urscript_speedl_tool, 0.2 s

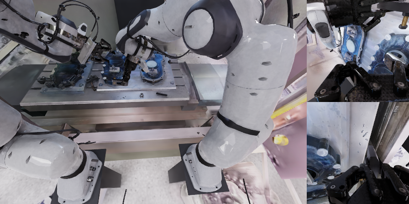R -175 578 566, -43 86 -29, 21 -22 -95, 21. L -245 457 665, 64 69 32, -65 72 -25, 65. Camera 683, 4 81 58, 100 -5 0

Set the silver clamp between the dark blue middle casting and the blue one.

speedl(in_tool([0.060, -0.089, -0.135, 0.09, -0.41, 1.00]), a=5) # right
rq_move(255) # right
speedl(in_tool([0.072, 0.023, 0.093, 0.41, 0.19, -0.27]), a=5) # left
rq_move(64) # left
